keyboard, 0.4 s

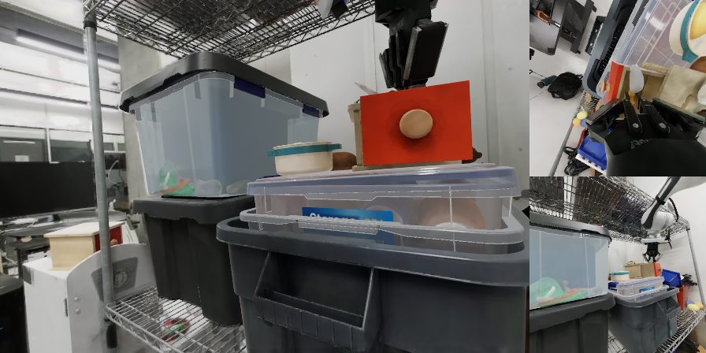R 201 -76 349, 11 98 18, 13 -20 97, 17. Camera 260, 0 2 100, 100 6 0

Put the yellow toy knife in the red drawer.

> d3 f3 s2 q1 j2 x17
